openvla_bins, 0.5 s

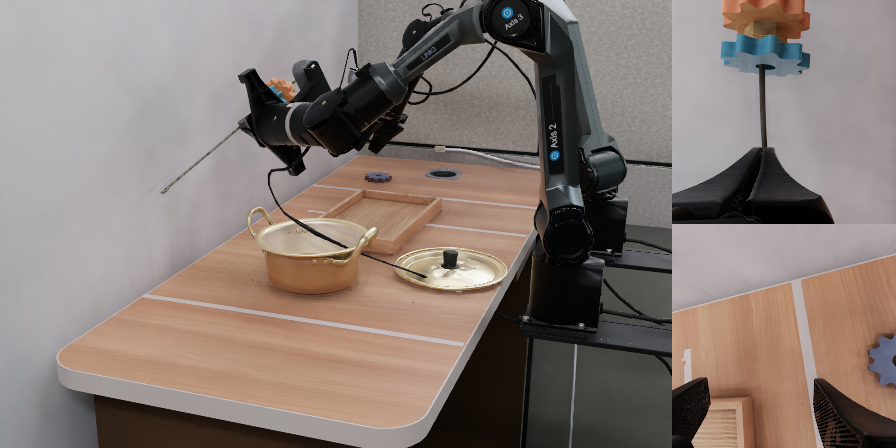R 57 -152 1698, -48 84 24, 48 2 88, 70. L -128 -149 1311, -57 -10 81, 43 81 40, 3. Camera 484, 0 -95 -31

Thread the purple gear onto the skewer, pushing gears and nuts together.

139 136 166 150 134 112 181 128 128 128 128 128 128 0
